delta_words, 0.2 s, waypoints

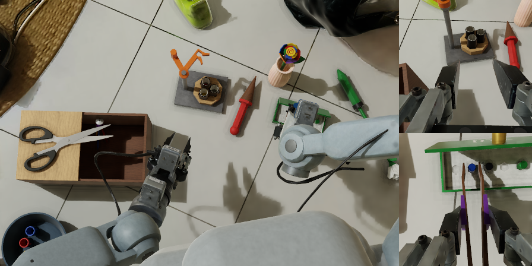R 232 1371 239, 7 96 28, 96 0 -27, 29. L -43 1250 199, 28 58 76, 94 0 -34, 36. Camera 1435, 0 99 17, 100 0 0

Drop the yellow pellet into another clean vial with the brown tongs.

R down 6 near 1 cw 1 close 2 L left 1 away 1 tipaway 0 open 1
